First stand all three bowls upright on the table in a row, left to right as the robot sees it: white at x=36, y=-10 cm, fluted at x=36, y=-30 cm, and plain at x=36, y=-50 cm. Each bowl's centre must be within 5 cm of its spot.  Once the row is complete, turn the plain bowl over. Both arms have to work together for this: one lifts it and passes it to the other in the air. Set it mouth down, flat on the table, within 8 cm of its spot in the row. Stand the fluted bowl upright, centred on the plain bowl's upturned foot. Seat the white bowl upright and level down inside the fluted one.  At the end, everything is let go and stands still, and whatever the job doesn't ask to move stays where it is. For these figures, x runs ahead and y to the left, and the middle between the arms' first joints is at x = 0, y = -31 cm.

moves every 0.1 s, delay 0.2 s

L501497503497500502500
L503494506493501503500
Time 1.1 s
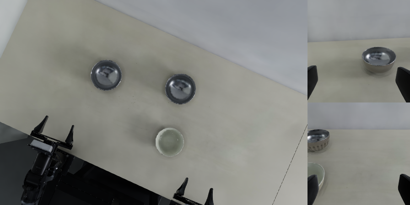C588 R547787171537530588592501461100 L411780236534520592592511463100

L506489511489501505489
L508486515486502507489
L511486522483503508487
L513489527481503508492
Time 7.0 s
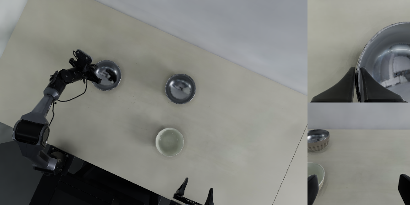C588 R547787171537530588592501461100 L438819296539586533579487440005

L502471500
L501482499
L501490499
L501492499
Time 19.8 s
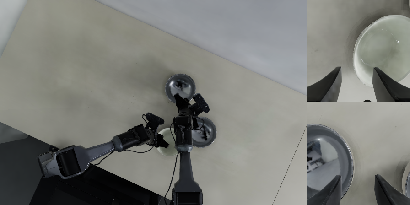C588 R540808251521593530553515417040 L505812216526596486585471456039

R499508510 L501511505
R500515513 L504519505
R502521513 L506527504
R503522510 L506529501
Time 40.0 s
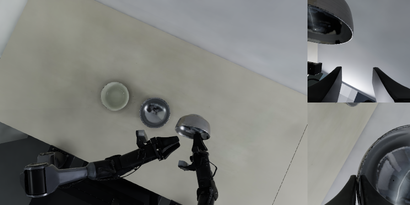C588 R545789220488539591463413532005 L524751219593504536485414549038

R497497504504496504495 L512502507
R496497504503496504495 L511503507498498500500
R497497504503496504495 L510504508
R497497504503496504495 L510505508
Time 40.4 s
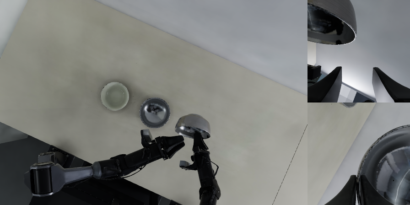C588 R544788221484537592462412529005 L528751219593503536484414549038

R497497503503496505495 L510505508499498500500
R497497503503497505495 L508505507
R497498502502498504495 L505505507
R497498502502499504495 L502503506
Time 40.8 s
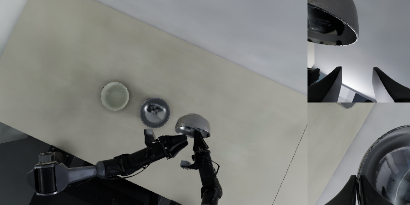C588 R545787222481536591462411527005 L531752220593503537483414549038

R498499501502499504495 L502502506
R498499501502499504495 L501502506
R498499501501499503495 L501502506
L501502505
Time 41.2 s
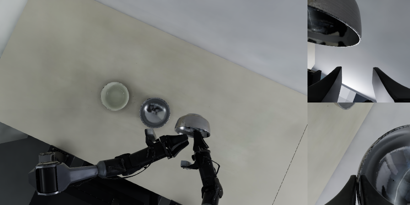C588 R544787222480534592463411525005 L531752221593503537483414549038

L501501503
hold
hold
hold
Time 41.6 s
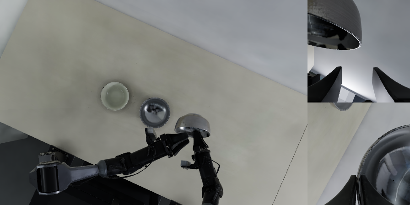C588 R544787222479534592465410525005 L531752222592503538483415549038

hold
L505504506
L509507513
L511508517
L511508514
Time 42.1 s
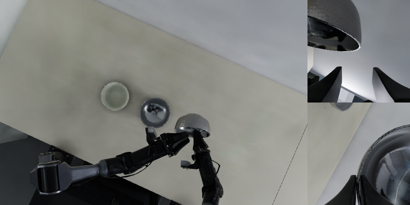C588 R544787222479534592464410525005 L532753224592503539482415549038

L510507510
L508506507
L506504504
L505503503
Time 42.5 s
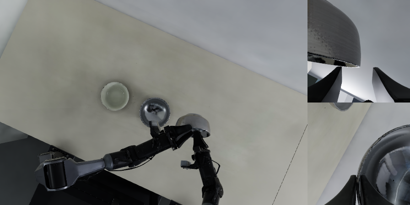C588 R544787222479534592464410525005 L536755229592503540481415549038

L505503504
L506503505
L506504505
L504503502
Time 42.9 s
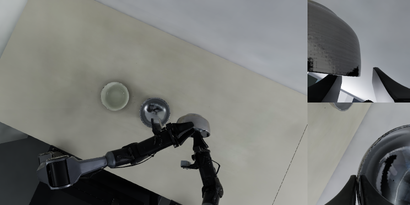C588 R544787222479534592464410525005 L537756232592503539481415549038

L502502500500502501462
L501501499500502501461
L501501498500501501477
L500502499501501501493
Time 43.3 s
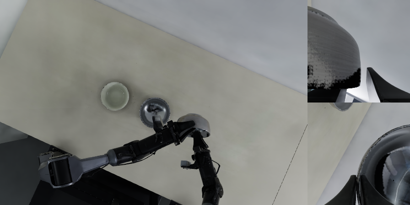C588 R543787222478533592465410524006 L538756233592503539481416550008

R503502500 L500504498502501503494
R503502500 L500504498502501502494
R503502500 L500505498502501502494
R503502500 L500504498
R502502500 L500504498
R502501500 L500504498
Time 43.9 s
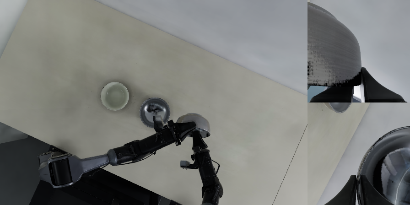C588 R543787222477533592466409524005 L538756233592502539480416551006

R502501500 L500504498
R502501500 L500503498
L500503499
L500502499
